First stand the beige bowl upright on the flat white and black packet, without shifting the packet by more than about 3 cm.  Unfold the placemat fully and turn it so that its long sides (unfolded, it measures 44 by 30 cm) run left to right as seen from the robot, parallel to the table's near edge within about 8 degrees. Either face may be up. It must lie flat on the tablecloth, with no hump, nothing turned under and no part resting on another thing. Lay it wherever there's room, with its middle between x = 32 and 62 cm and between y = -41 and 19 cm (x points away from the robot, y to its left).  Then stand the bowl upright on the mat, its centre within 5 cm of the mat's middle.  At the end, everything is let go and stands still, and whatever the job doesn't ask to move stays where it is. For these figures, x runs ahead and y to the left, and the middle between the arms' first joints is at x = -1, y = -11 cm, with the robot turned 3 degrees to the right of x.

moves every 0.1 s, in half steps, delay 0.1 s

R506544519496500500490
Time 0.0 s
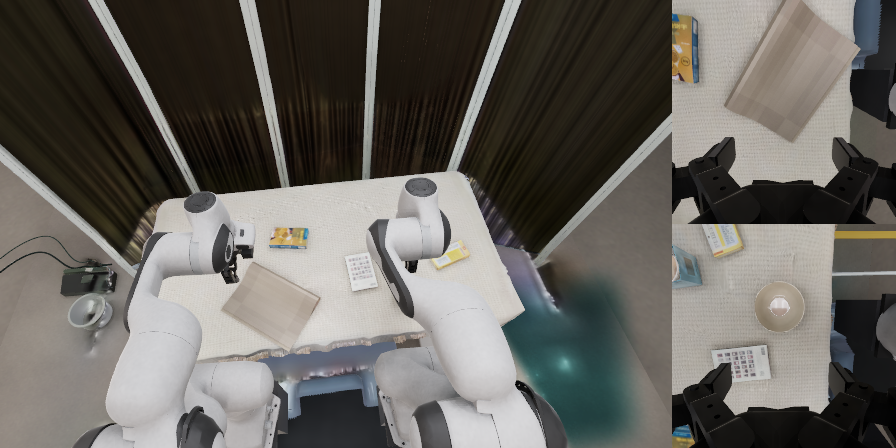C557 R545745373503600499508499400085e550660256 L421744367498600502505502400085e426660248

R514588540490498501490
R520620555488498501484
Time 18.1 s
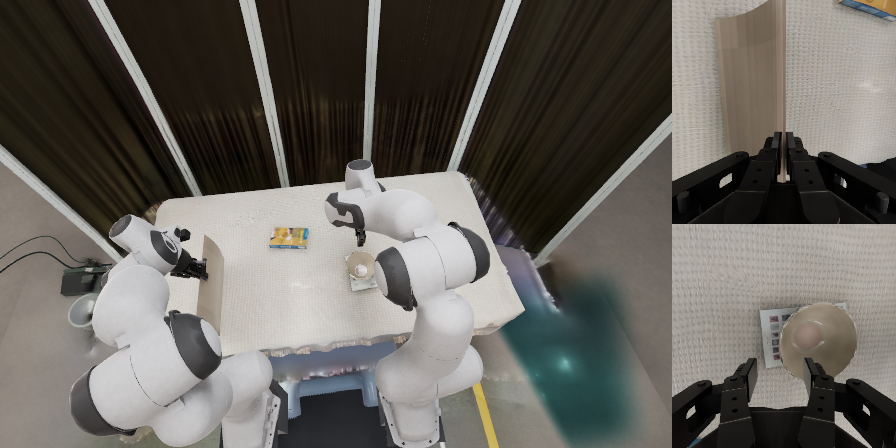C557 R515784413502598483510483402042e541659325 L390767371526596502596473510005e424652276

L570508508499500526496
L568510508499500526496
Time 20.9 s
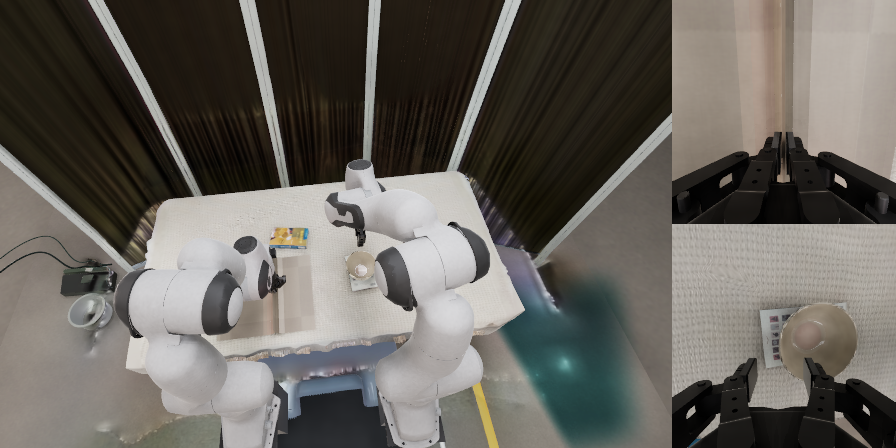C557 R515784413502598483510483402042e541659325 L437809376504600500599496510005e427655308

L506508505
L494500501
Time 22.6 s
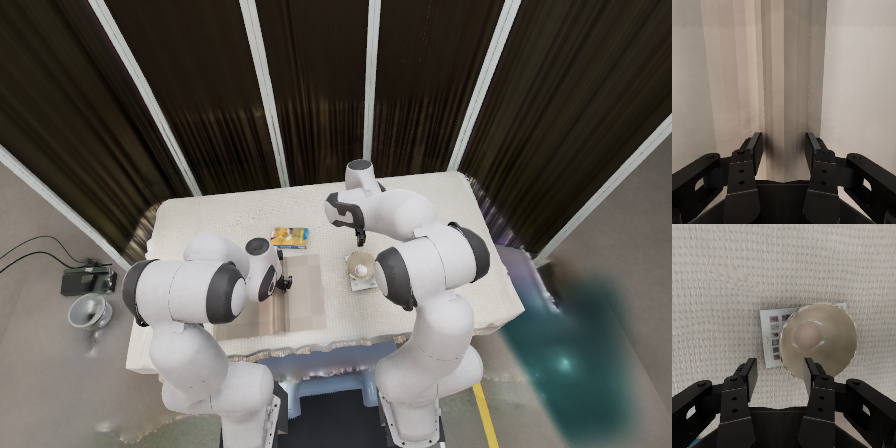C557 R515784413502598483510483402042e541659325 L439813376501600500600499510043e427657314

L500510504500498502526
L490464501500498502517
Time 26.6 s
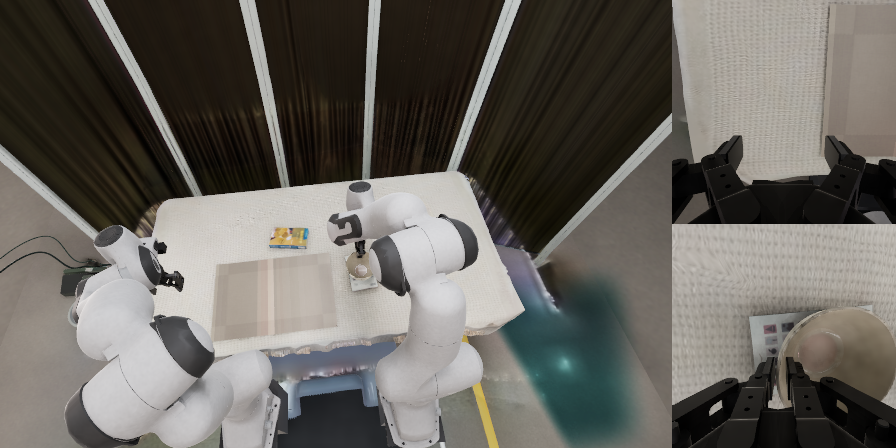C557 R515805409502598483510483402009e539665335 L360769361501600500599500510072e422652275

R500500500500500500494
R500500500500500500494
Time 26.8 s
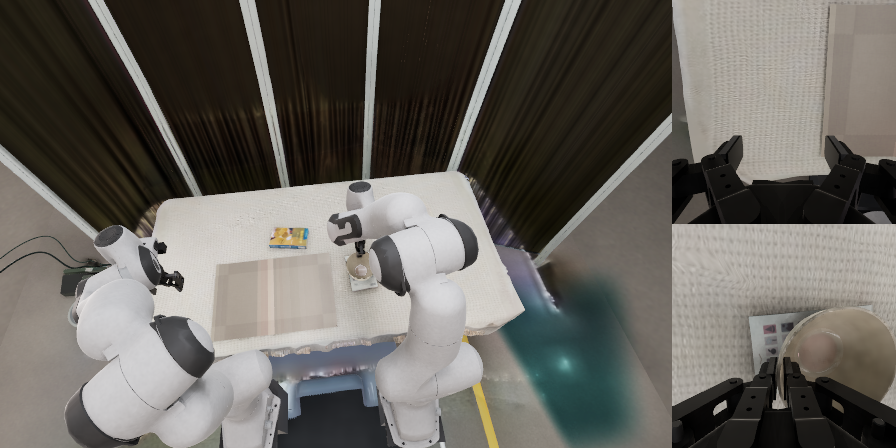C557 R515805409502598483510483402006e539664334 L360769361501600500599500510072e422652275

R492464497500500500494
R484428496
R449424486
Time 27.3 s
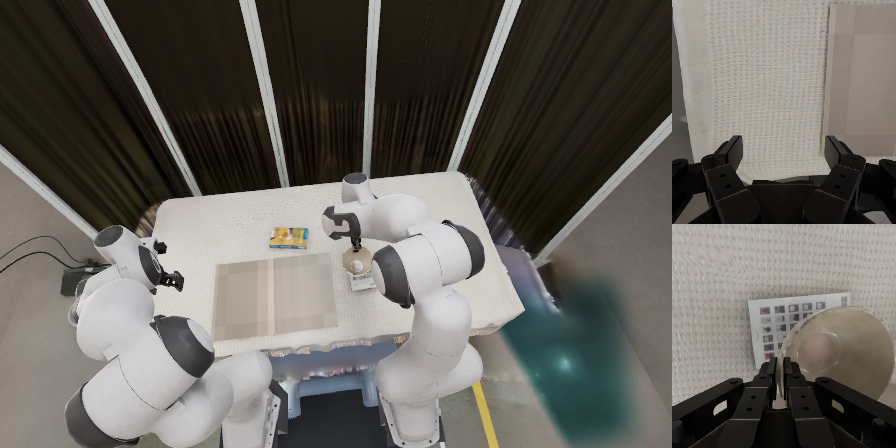C557 R508793407501599483510483402006e539660327 L360769361501600500599500510072e422652275

R380504473
R376498474
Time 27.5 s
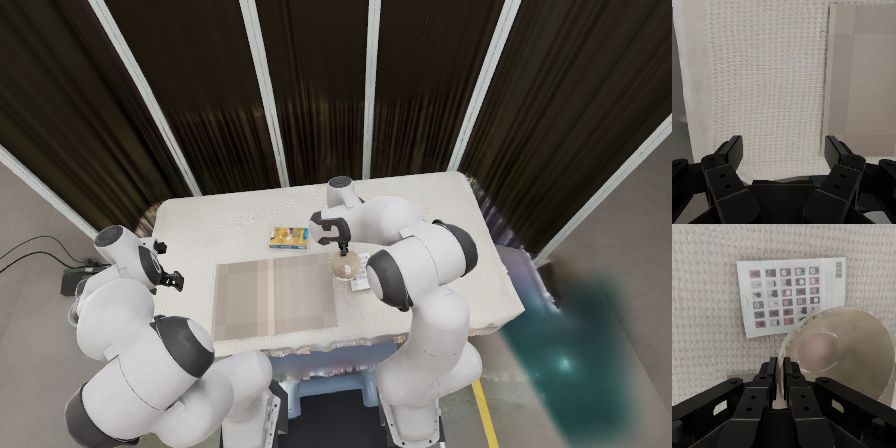C557 R497793403502598483510483402006e536661327 L360769361501600500599500510072e422652275

R376500472
R379500470
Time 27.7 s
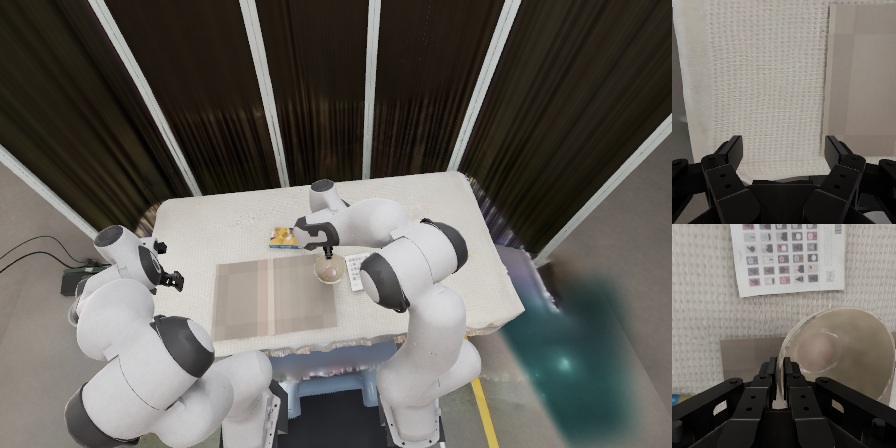C557 R483793400501599483510483402006e533662328 L360769361501600500599500510072e422652275

R378500472
R378498472
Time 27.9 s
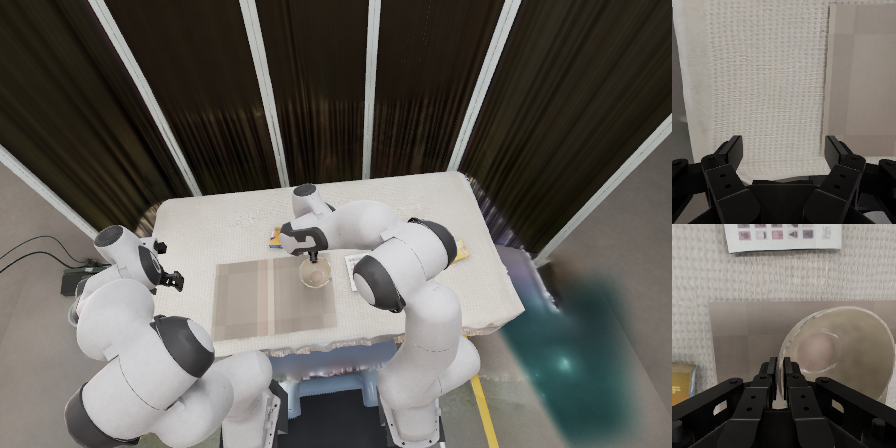C557 R470793397501599483510483402006e529664329 L360769361501600500599500510072e422652275

R378500474
R382500475
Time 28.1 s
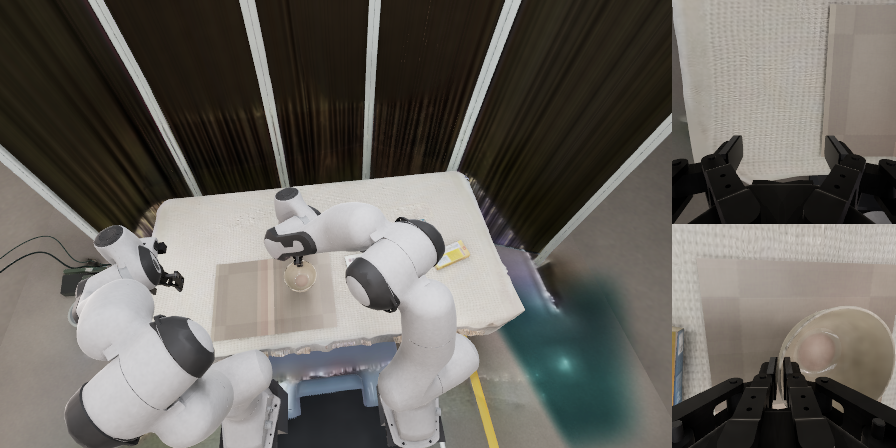C557 R457793393501598483510483402006e524666330 L360769361501600500599500510072e422652275

R384502475
R409516482
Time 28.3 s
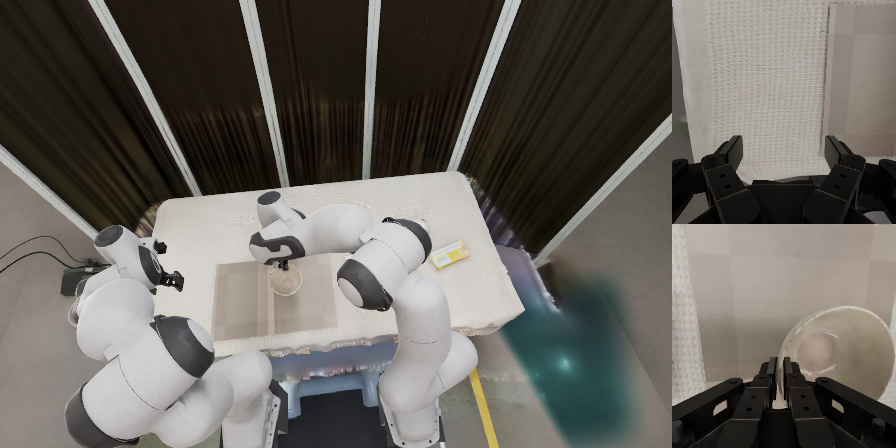C557 R445793390501598483510483402006e520669332 L360769361501600500599500510072e422652275

R433532489
R470556499
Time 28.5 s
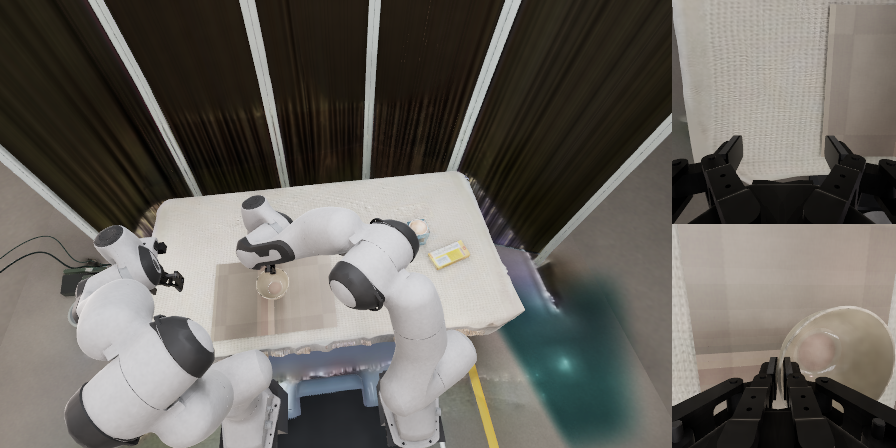C557 R436795388502598482510482402006e515672334 L360769361501600500599500510072e422652275

R484566502
R496552504
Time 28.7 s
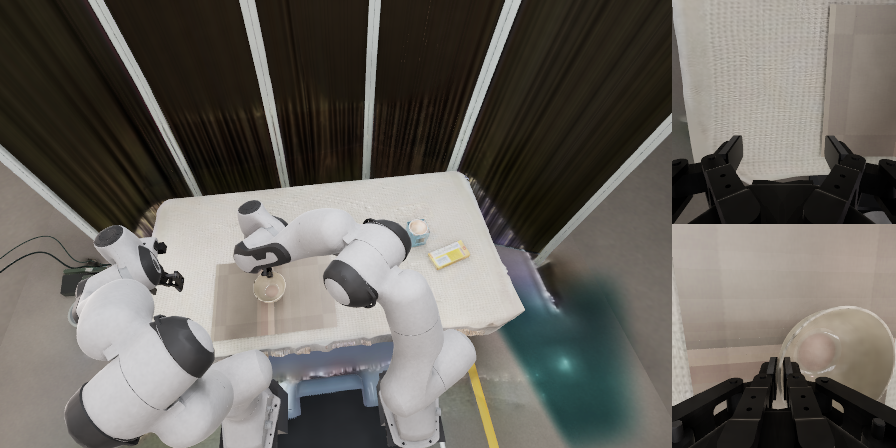C557 R433801387502598482510482402006e512676336 L360769361501600500599500510072e422652275

R496530504
R498506504
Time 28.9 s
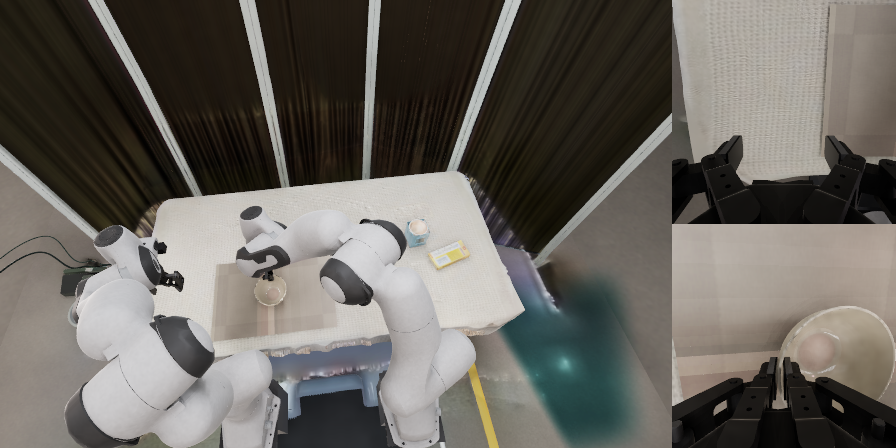C557 R433806387502598482510482402006e511678338 L360769361501600500599500510072e422652275

hold
R500500502500500498536
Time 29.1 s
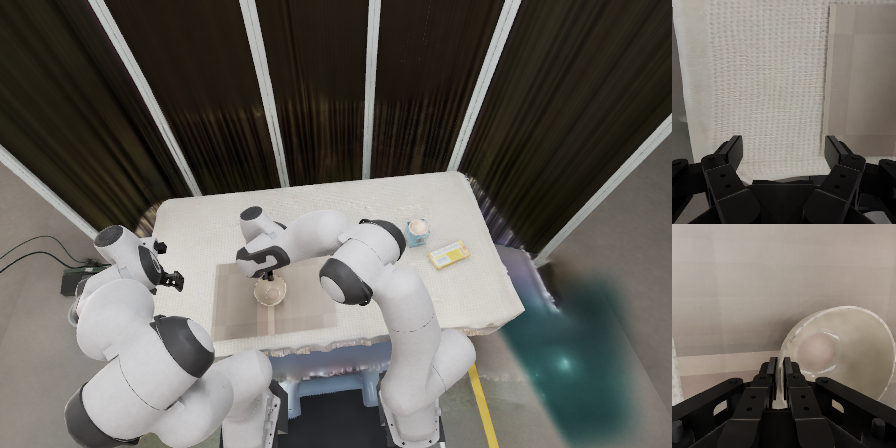C557 R433807387502598482510482402006e511679338 L360769361501600500599500510072e422652275

R500498502500500500536
R498498502500500500534
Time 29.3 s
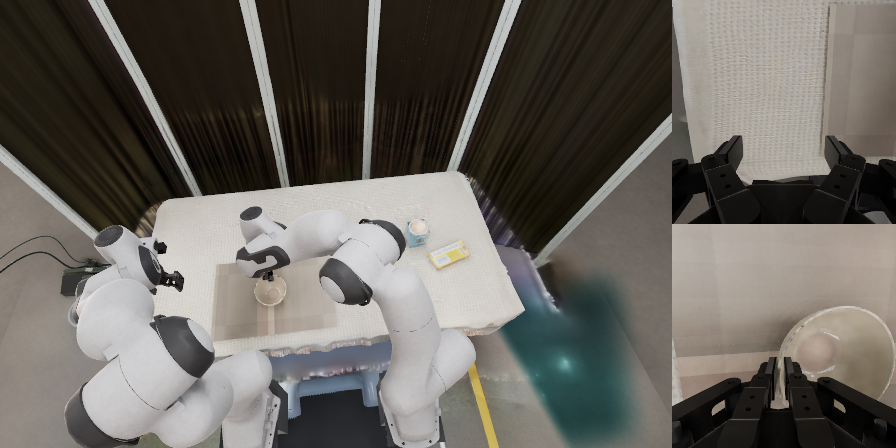C557 R433807387502598482510482402013e511679338 L360769361501600500599500510072e422652275

R500500502500500500525
R500502500500500500517
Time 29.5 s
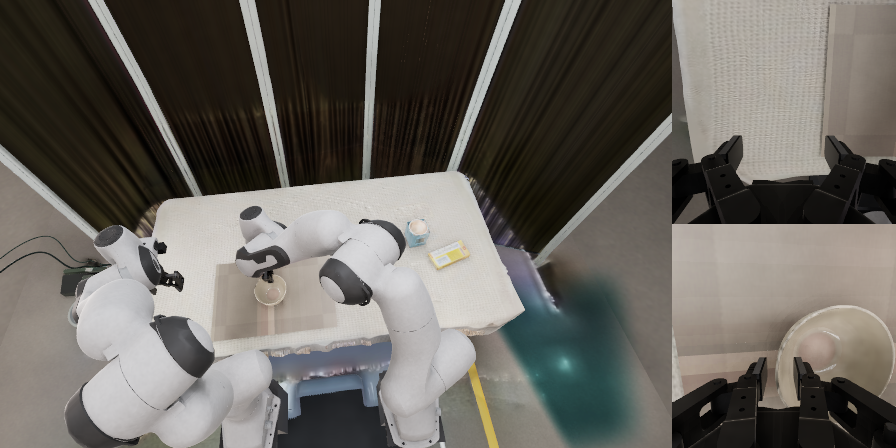C557 R433807388502598482510482402029e511679338 L360769361501600500599500510072e422652275

R500500500500500500509
hold
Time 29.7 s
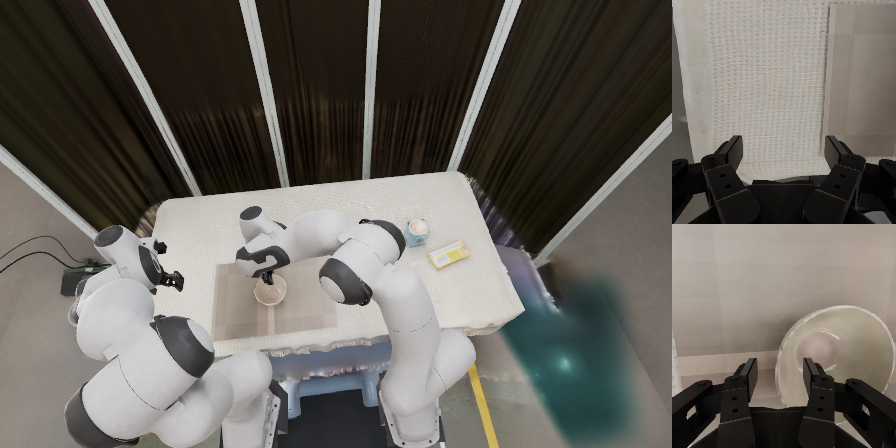C557 R433807387502598482510482402042e511679339 L360769361501600500599500510072e422652275

hold
hold
R499460506500500500514
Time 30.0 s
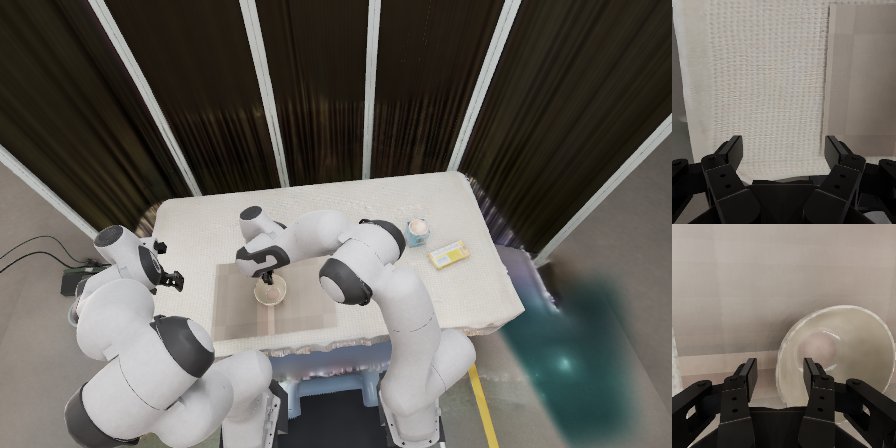C557 R433807388502598482510482402042e511679338 L360769361501600500599500510072e422652275

R498422514500500500514
R500392518500500500525
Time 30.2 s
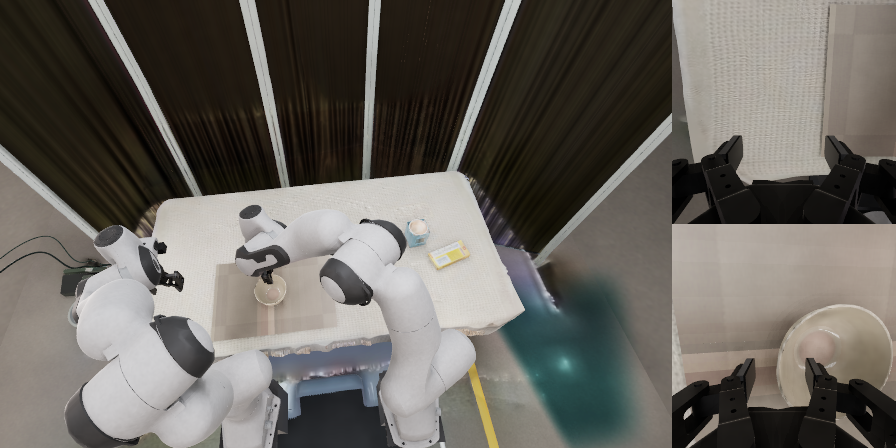C557 R432803389502599483510483402050e512677338 L360769361501600500599500510072e422652275

R498398514498500500517
R499414512498500500529
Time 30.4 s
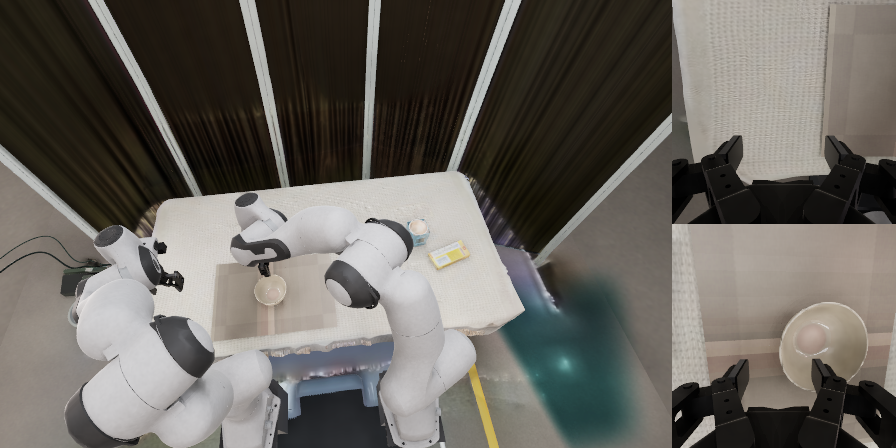C557 R432790391502599483510483402060e514673335 L360769361501600500599500510072e422652275

R498412514498500500522
R499444508498500500514
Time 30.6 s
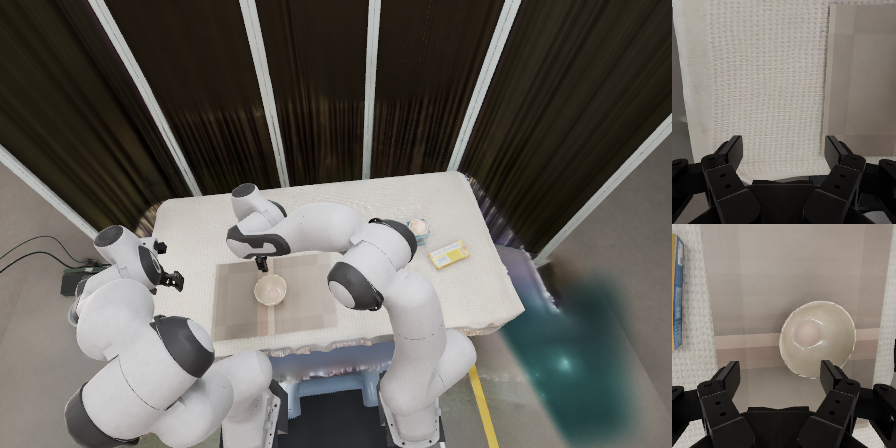C557 R432782392502599483510483402075e516671333 L360769361501600500599500510072e422652275

R500482500498498500506
R498514496
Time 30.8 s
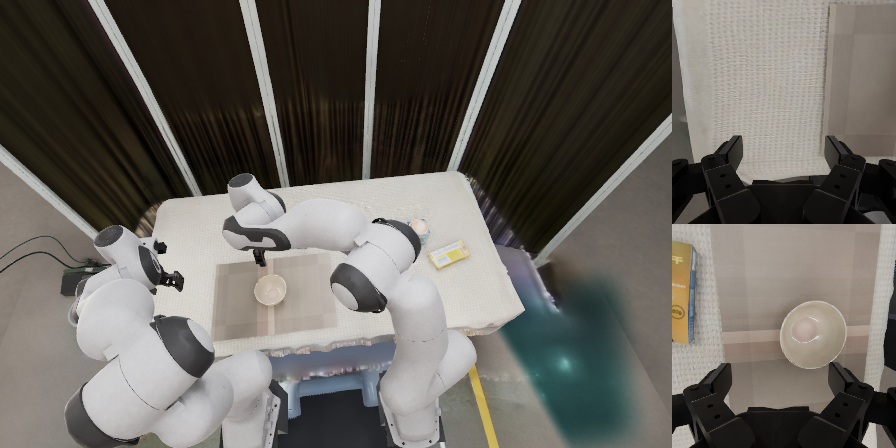C557 R432776393502598483510483402085e517670332 L360769361501600500599500510072e422652275

R498508498
R500494500
